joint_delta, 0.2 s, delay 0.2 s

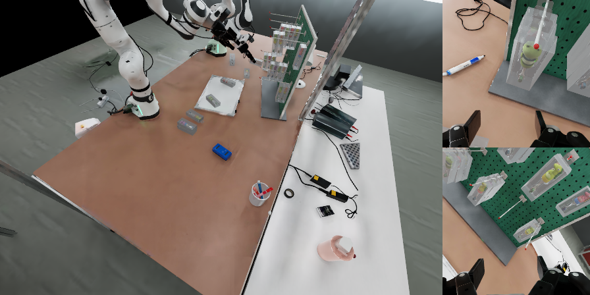R joints 39 -15 10 -137 -71 156 38, 423 -100 400, 78 26 -57, 62 -43 66, 72. L joints -21 6 -26 -139 77 132 -147, 450 247 174, 67 29 -68, 54 -82 19, 72. Camera 851 -1152 876, -24 55 -80, 88 47 6

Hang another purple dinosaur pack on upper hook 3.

R530438437413640518230499 L524451511474333564536501
